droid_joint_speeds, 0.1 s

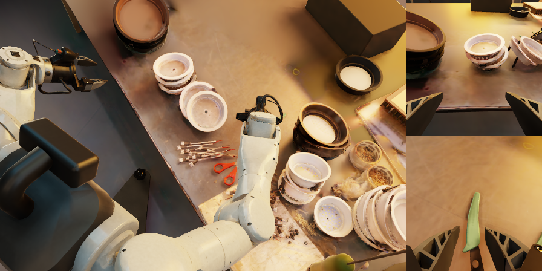R joints -40 -74 31 -46 46 29 4, 639 -69 4, 61 34 -72, 49 -87 0, 32. L joints 101 -73 -139 -113 18 37 -83, 359 394 168, 75 -33 -57, -40 -92 1, 80. Camera 30 -289 1019, 37 28 -89, 60 -80 0

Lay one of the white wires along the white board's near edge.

[0.00, 0.02, -0.01, -0.04, 0.02, 0.01, -0.02, 0.58, 0.00, 0.00, 0.00, 0.00, 0.00, 0.00, 0.00, 0.00]
